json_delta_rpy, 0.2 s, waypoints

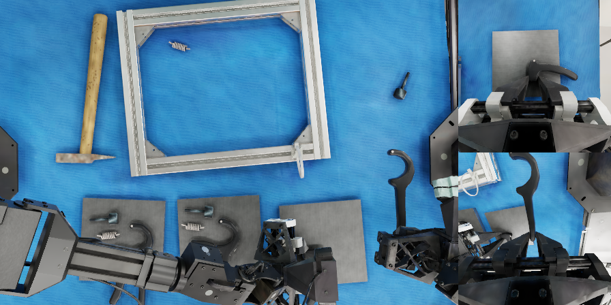R -119 -283 119, 15 12 -98, -10 -99 -14, 11. L -167 -138 27, 3 -59 -81, -100 -5 0, 19. Camera 1 -3 836, 2 -1 -100, -2 -100 1

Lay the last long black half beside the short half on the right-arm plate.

{"right": {"position": {"x": -37.6, "y": -8.6, "z": -11.8}, "rotation": {"roll": -1.0, "pitch": -1.5, "yaw": 1.4}, "grip": 0.00}, "left": {"position": {"x": 0.0, "y": 0.0, "z": 0.2}, "rotation": {"roll": 0.1, "pitch": -0.1, "yaw": 0.0}, "grip": 0.00}}
